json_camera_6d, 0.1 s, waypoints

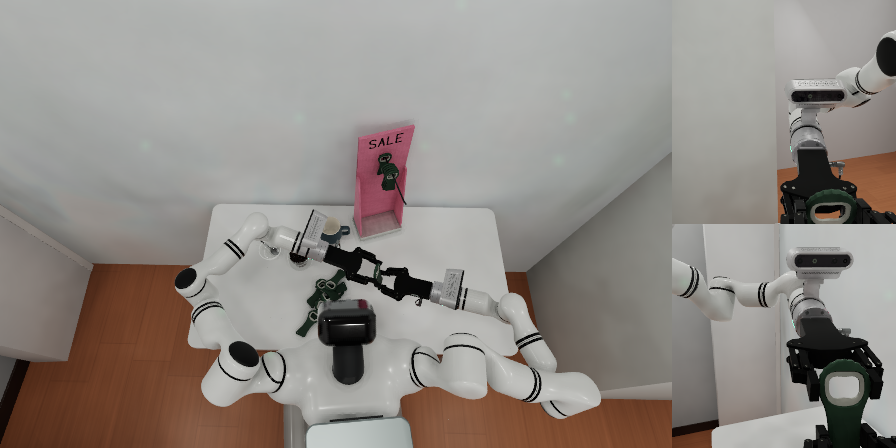R 123 150 1065, -92 -18 35, 32 -85 42, 31. L 100 124 1032, 93 35 4, -30 85 -43, 45. Camera 1411, -1 -46 -89
{"right": {"position": [0.123, 0.150, 1.065], "rotation": [-0.221, -0.495, -0.841, 0.324, -0.850, 0.415], "gripper": 0.031}, "left": {"position": [0.100, 0.124, 1.032], "rotation": [0.187, -0.389, -0.902, -0.302, 0.851, -0.430], "gripper": 0.045}}

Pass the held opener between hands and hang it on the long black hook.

{"right": {"position": [0.122, 0.150, 1.065], "rotation": [-0.220, -0.495, -0.840, 0.324, -0.850, 0.416], "gripper": 0.000}, "left": {"position": [0.100, 0.124, 1.032], "rotation": [0.186, -0.388, -0.903, -0.306, 0.850, -0.429], "gripper": 0.000}}
